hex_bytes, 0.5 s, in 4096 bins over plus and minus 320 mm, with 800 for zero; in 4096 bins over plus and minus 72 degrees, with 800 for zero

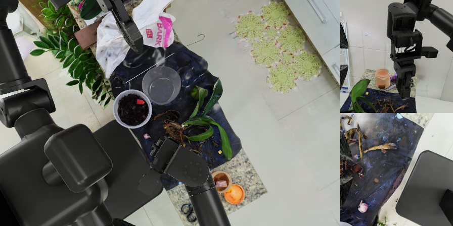R -20 1065 20, -5 100 4, -85 -6 52, 24. L -79 739 281, 45 50 -74, -35 86 38, 24. Camera 1198, 0 99 15, 100 0 0

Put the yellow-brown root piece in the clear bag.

84571A81484E810769BE6800800800800800800BDF
